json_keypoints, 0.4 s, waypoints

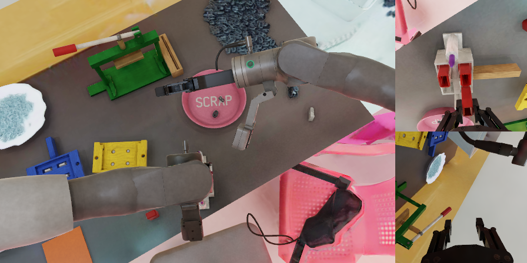R 471 -55 259, 25 93 -26, -41 35 84, 40. L 347 -56 79, 25 -7 -97, 26 97 0, 16. Camera 168 -52 855, 32 -5 -95, -32 -95 -6
{"right": {"points": [441.1, -166.5, 291.0, 483.6, -65.3, 234.0, 458.8, -44.3, 284.4]}, "left": {"points": [316.7, -47.5, 194.7, 351.4, -38.4, 78.9, 342.2, -72.8, 78.9]}}

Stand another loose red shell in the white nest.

{"right": {"points": [440.3, -165.8, 292.1, 483.5, -65.7, 233.4, 458.7, -43.6, 284.6]}, "left": {"points": [315.5, -48.1, 179.0, 348.1, -45.7, 63.1, 342.9, -65.0, 63.0]}}
